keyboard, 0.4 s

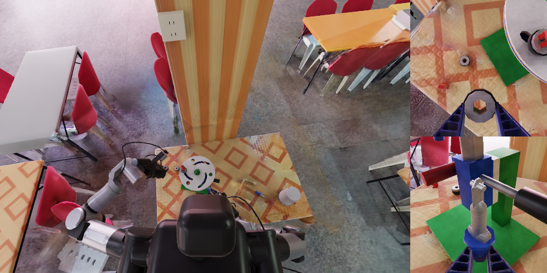R 3 1193 264, -60 26 75, 78 2 62, 15. L -255 1035 353, 33 87 37, 75 0 -67, 33. Camera 1314, -2 88 48, 100 2 0

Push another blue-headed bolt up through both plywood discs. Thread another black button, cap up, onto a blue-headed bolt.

R> a13 r3 w1 q2 x15 L> d14 r12 s9 e4 x33
